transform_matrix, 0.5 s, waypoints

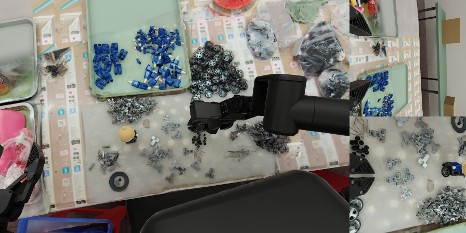R 310 -54 17, 5 51 -86, 100 -9 0, 7. L 292 359 269, 91 -16 -37, -17 -98 0, 78. Camera 157 35 853, 22 -4 -97, -20 -98 0
right matrix: 0.077 0.996 0.047 0.310 0.857 -0.090 0.508 -0.054 0.510 0.002 -0.860 0.017; gripper: 0.007
left matrix: 0.365 -0.174 0.915 0.292 -0.062 -0.985 -0.162 0.359 0.929 0.002 -0.370 0.269; gripper: 0.078

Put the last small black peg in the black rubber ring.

right matrix: 0.083 0.995 0.053 0.311 0.860 -0.098 0.500 -0.056 0.503 0.004 -0.864 0.052; gripper: 0.000
left matrix: 0.365 -0.175 0.914 0.292 -0.063 -0.985 -0.163 0.360 0.929 0.002 -0.370 0.269
